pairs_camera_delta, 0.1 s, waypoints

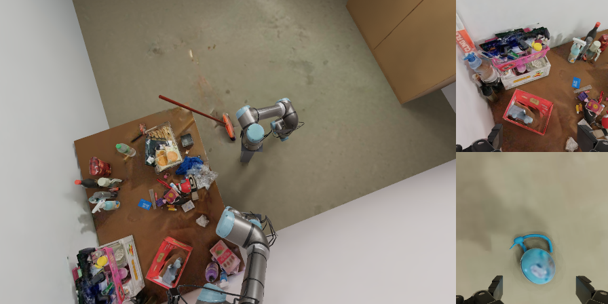R 560 -260 2480, 0 20 98, -16 -97 19, 87. L -228 576 864, -46 15 87, 4 -98 19, 87. Camera 2456, 0 -20 -98

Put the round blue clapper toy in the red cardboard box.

R: position x=-2 y=+2 z=+5 rotation rx=+0.0 ry=-0.2 rz=+0.3 grip=+1 | L: grip=+1
